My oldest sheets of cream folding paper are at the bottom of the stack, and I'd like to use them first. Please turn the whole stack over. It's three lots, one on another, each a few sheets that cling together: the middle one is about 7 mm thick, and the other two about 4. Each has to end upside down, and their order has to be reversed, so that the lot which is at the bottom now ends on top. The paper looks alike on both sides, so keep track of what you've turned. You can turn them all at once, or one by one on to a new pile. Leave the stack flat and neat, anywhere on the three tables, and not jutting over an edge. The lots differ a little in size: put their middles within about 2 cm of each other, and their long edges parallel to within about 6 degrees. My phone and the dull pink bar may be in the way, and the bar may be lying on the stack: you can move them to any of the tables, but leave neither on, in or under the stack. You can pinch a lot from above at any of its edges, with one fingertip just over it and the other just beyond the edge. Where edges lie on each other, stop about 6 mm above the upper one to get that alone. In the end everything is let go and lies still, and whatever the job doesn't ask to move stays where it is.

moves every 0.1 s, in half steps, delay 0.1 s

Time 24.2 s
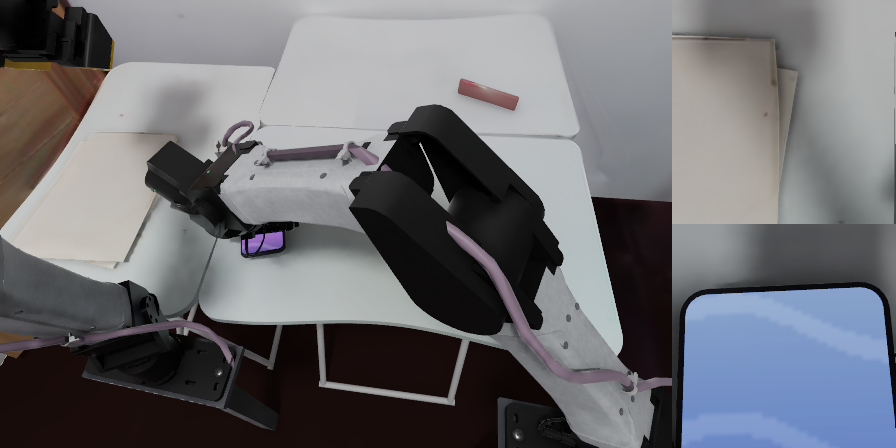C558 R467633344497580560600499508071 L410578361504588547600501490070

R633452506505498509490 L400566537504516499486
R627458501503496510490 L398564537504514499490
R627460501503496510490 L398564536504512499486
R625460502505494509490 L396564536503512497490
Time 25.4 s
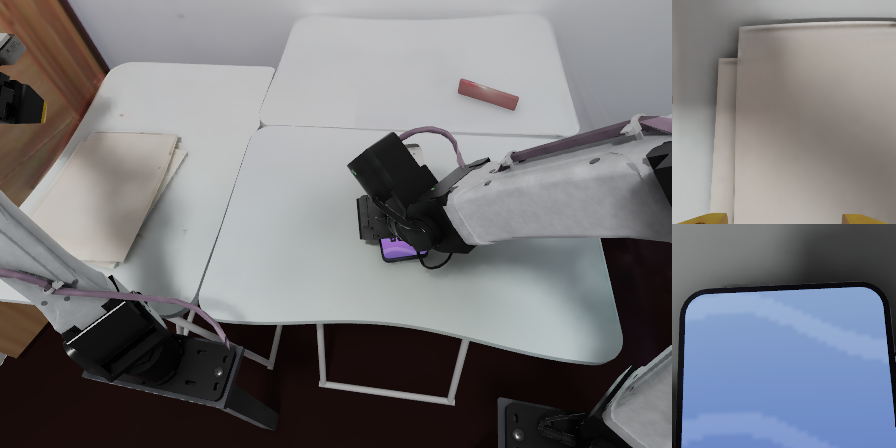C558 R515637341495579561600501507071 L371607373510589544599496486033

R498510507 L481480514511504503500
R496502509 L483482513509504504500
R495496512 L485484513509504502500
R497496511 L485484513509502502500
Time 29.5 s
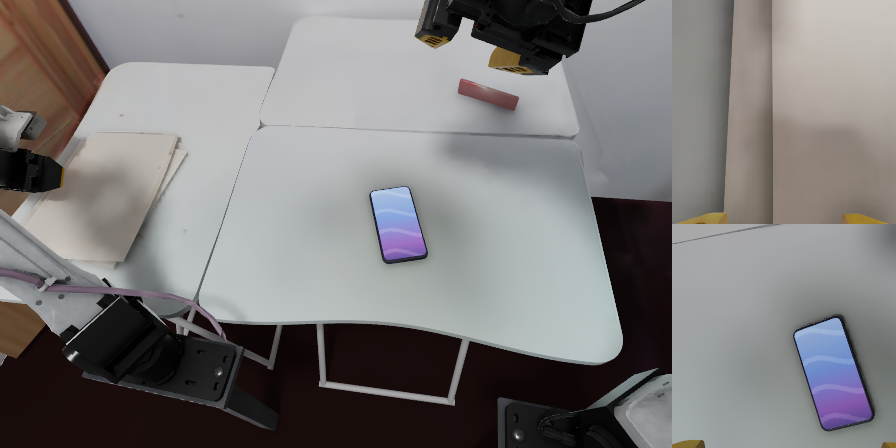C558 R527562336481583552593532482052 L363634365509587548599498484033

hold
hold
hold
L504504499
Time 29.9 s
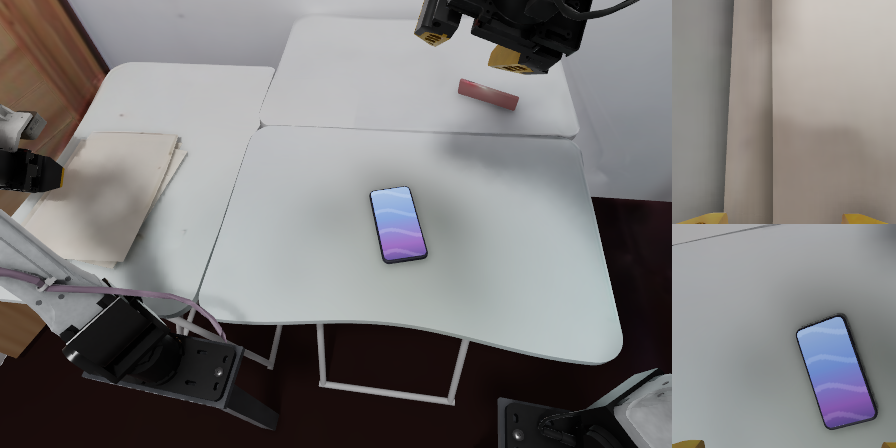C558 R527562336481583552593533481052 L363634365510587548599498484033

L507508496
L506510498
L501506502
L495502505
L495504505
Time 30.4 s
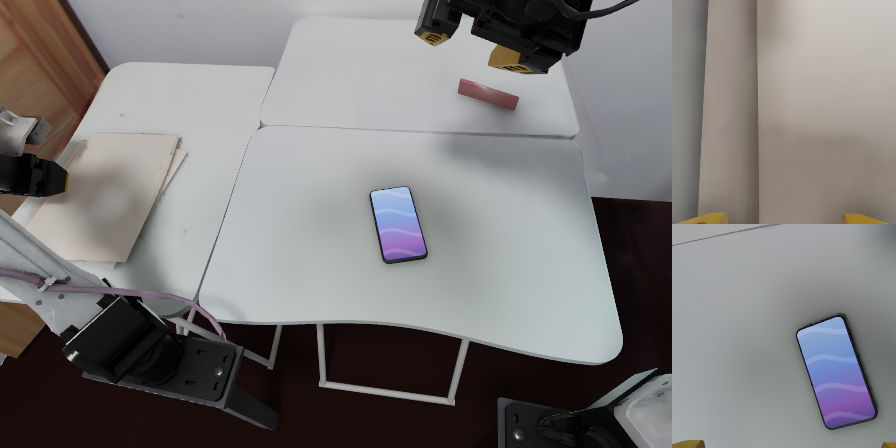C558 R527562336481583552593533481052 L364636363511588547599497484033

L495506505
L495508505
L497510505
L497512505
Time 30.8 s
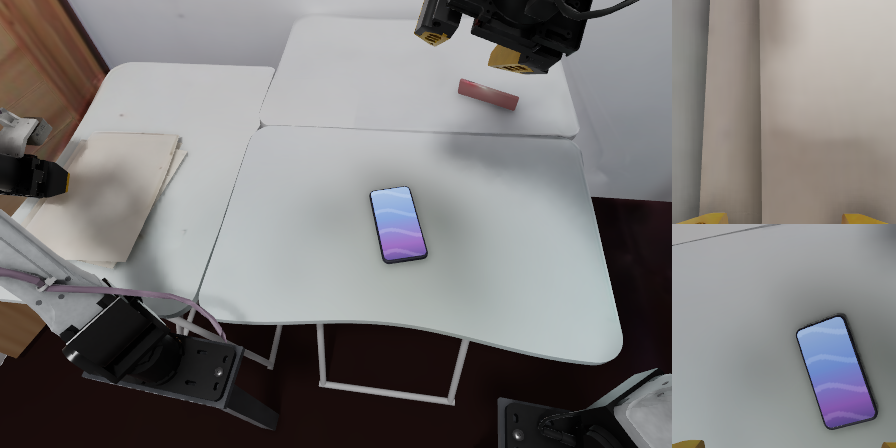C558 R527562336481583552593533481052 L364637364510587547599497484033

L497512505
L497514505
L499516502
L499520502
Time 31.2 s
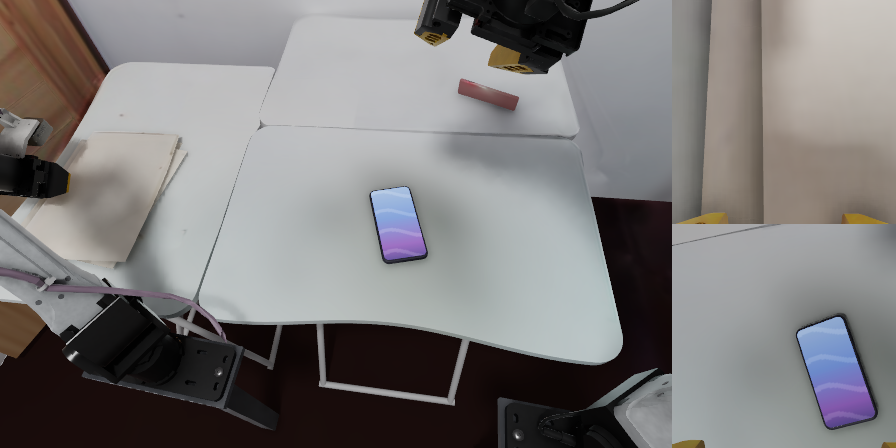C558 R527562336481583552593533481052 L364637364510587549599498483033

L500500500
L500500500500500500500
hold
hold
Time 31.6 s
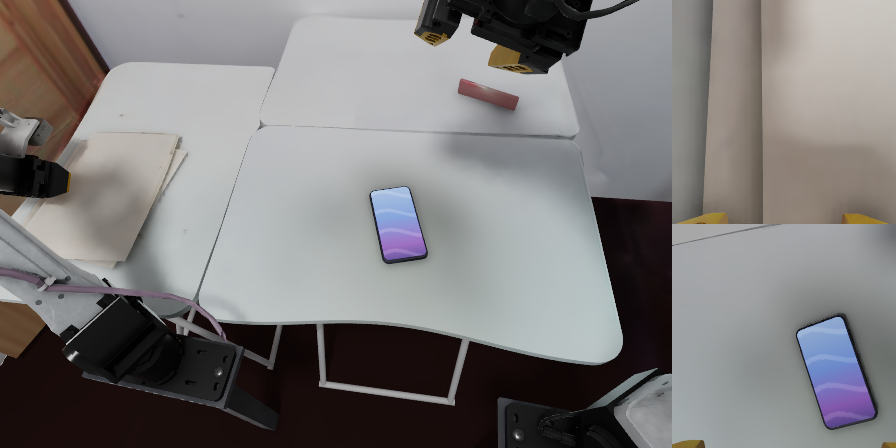C558 R527562336481583552593533481052 L364637364510587549599498483033

L500496500
L498492501
L498492501
L498492501
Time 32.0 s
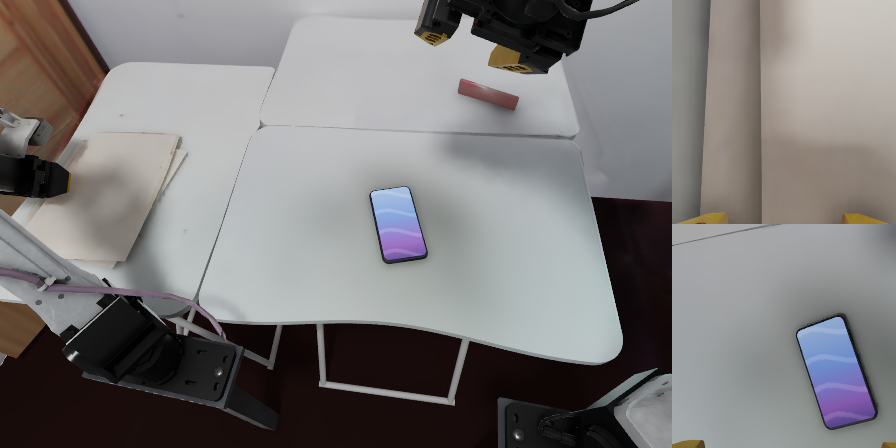C558 R527562336481583552593533481052 L364637364511587549599497483033

L496492501
L494492502
L494492502
L494492502
L494492502
L494492502
L494492502
L494492502
L494492502
L494492502
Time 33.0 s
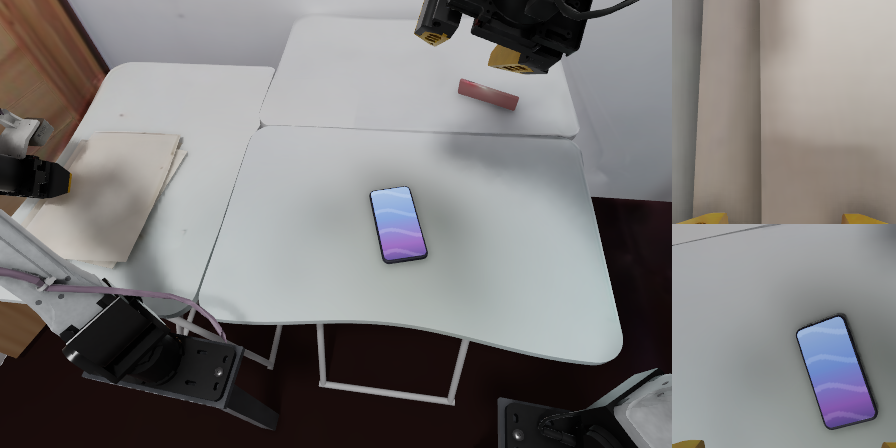C558 R527562336481583552593533481052 L365637364511587549599497483033

L494492502
L495492504
L495492504
L494492502
L497494503
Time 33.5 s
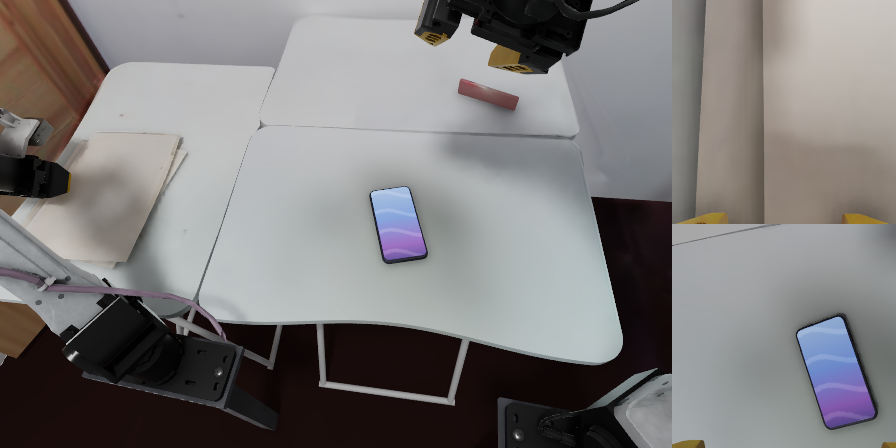C558 R527562336481583552593533481052 L364637364511587548599497483033

L497494503
L499494502
L499494502
hold
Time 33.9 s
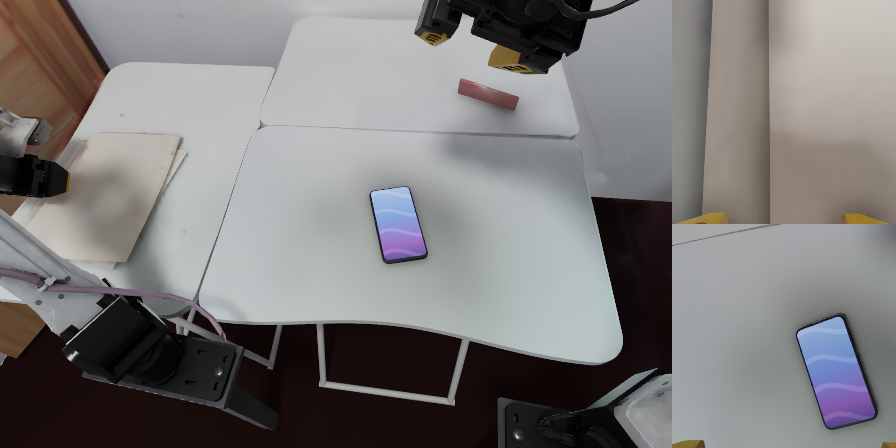C558 R527562336481583552593533481052 L364636364510587549599498483033

hold
hold
hold
hold
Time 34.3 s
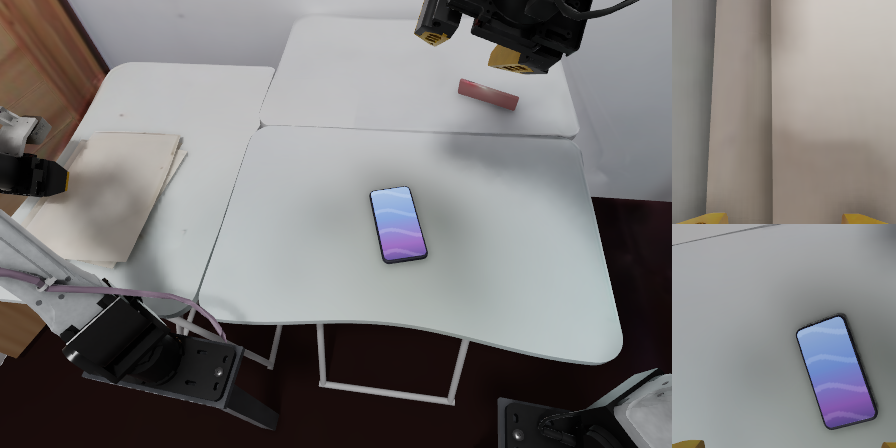C558 R527562336481583552593533481052 L364636364510587549599498483033

L497502505500498500500
L495504510498496499500
L495504510
L498508507
L506516500495498495500
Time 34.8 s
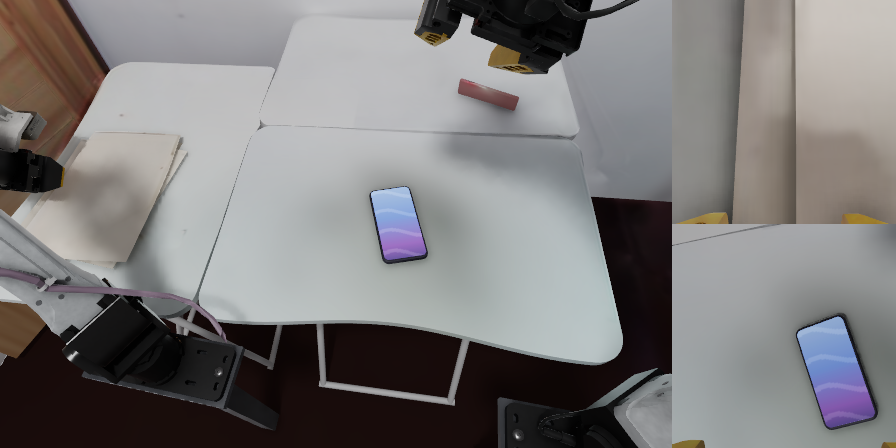C558 R527562336481583552593533481052 L362634366507586550599500484033

L510520499495500495500
L508518500495500495500
L508518500496500495500
L506518500
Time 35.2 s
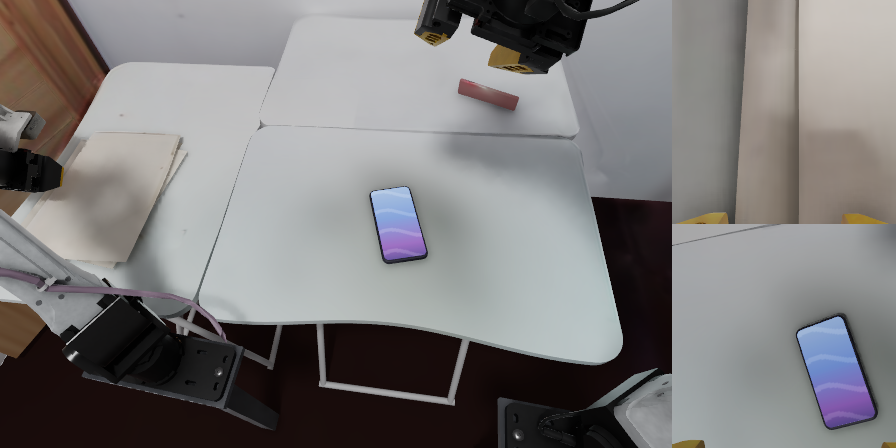C558 R527562336481583552593533481052 L362634365508587549599500485033

L506518500
L506516498
L504512499
L502506499
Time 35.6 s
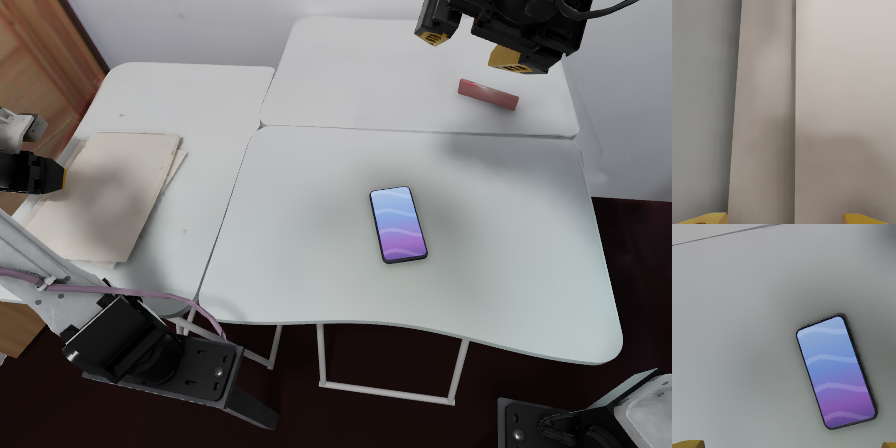C558 R527562336481583552593533481052 L362636365509587548599498485033

L502504499
hold
hold
hold
L502502499500500500468
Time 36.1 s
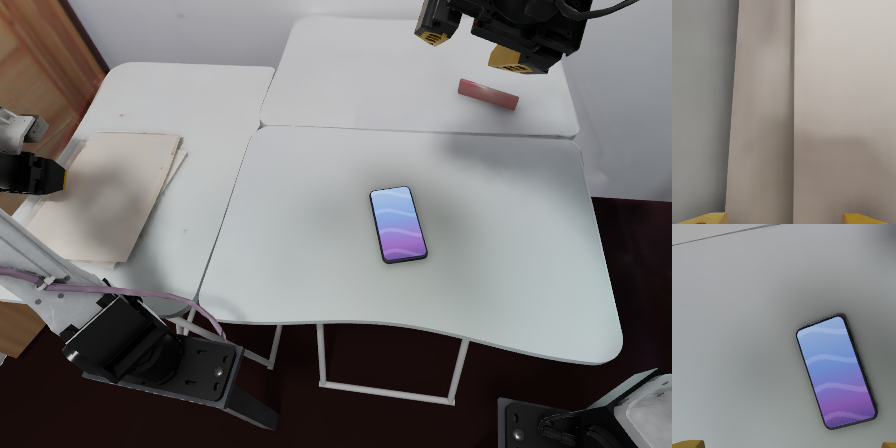C558 R527562336481583552593533481052 L362636365509587548599498485033

L502502501500500500468
L502502501500500500490
L502502499500500500493
L502502499500500500493
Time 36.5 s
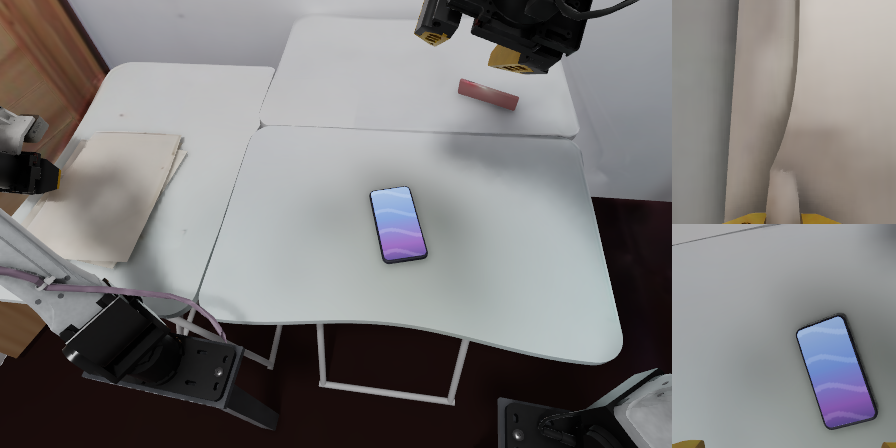C558 R527562336481583552593533481052 L362636365509587548599498485008

L502502499500500500493
hold
hold
L503502497
L503502497
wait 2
